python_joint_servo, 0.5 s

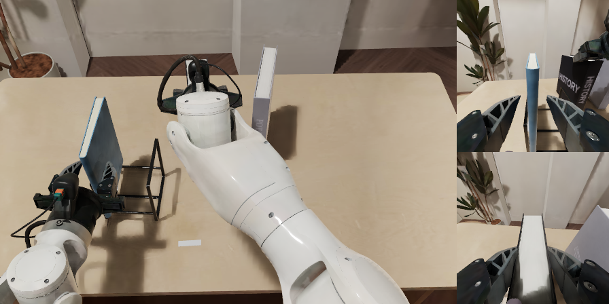R joints -28 -91 35 -49 64 32 -34, 717 47 206, 83 16 -53, 19 -98 0, 46. L joints 88 -54 -65 -111 -41 15 35, 537 219 176, 97 3 -22, 3 -100 -1, 44. Camera 90 -61 831, 61 5 -79, 8 -100 0
right.servo_j([-0.488, -1.581, 0.606, -0.856, 1.114, 0.550, -0.599])
right.gripper.move(0.046)
left.servo_j([1.536, -0.938, -1.143, -1.941, -0.710, 0.268, 0.608])
left.gripper.move(0.044)

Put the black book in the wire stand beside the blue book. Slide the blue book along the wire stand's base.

right.servo_j([-0.439, -1.573, 0.669, -0.966, 1.176, 0.677, -0.710])
right.gripper.move(0.000)
left.servo_j([1.607, -0.896, -1.178, -2.063, -0.733, 0.300, 0.655])
left.gripper.move(0.045)
